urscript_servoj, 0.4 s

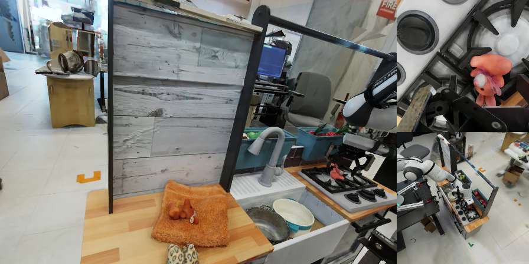R joints -18 69 -11 -76 15 148 16, 650 -326 163, 7 -5 -100, 77 64 2, 81. Camera 270 496 497, 84 -40 -37, -36 -92 16
servoj([-0.3125, 1.2037, -0.1870, -1.3226, 0.2635, 2.5900, 0.2815])
rq_move(25)

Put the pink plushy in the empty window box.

servoj([-0.3263, 1.2243, -0.1720, -1.3017, 0.2645, 2.6096, 0.2548])
rq_move(147)
